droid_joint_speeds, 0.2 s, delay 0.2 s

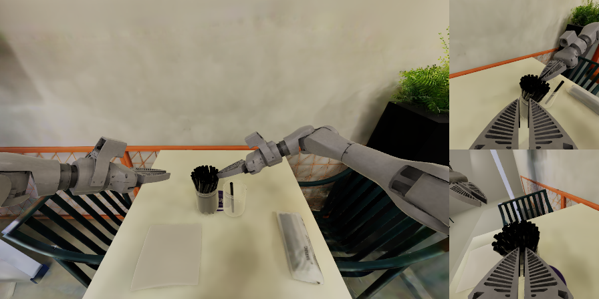R joints 8 -38 -63 -69 46 -25 62, 583 39 185, 1 87 -49, 95 -16 -26, 8. L joints 61 39 -31 -138 -34 73 -46, 494 223 261, 62 -57 -53, -61 -78 12, 17. Base. Camera 47 23 660, 83 0 -56, 1 -100 0

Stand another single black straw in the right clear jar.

[0.23, -0.05, 0.06, -0.06, 0.06, -0.26, 0.12, 0.95, 0.00, 0.00, 0.00, 0.00, 0.00, 0.00, 0.00, 0.86, 0.000, 0.000, 0.00]
